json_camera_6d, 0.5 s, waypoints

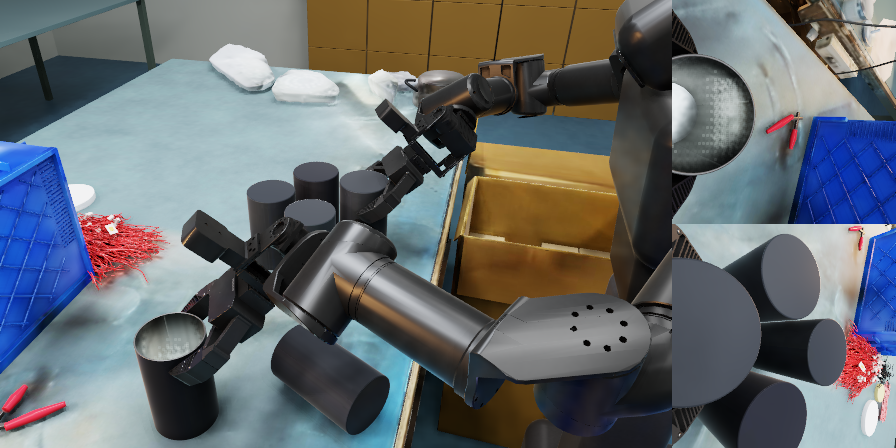R 33 -29 1080, -75 60 28, -12 -53 84, 87. L -216 175 755, -76 61 25, -14 -52 84, 94. Camera 663, -1 -85 -53
{"right": {"position": [0.033, -0.029, 1.080], "rotation": [-0.650, -0.598, -0.469, -0.115, -0.532, 0.839], "gripper": 0.087}, "left": {"position": [-0.216, 0.175, 0.755], "rotation": [-0.639, -0.600, -0.481, -0.145, -0.521, 0.841], "gripper": 0.094}}

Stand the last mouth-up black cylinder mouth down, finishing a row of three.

{"right": {"position": [0.015, -0.019, 1.093], "rotation": [-0.649, -0.599, -0.469, -0.117, -0.531, 0.840], "gripper": 0.075}, "left": {"position": [-0.231, 0.190, 0.762], "rotation": [-0.640, -0.597, -0.483, -0.148, -0.522, 0.840], "gripper": 0.076}}
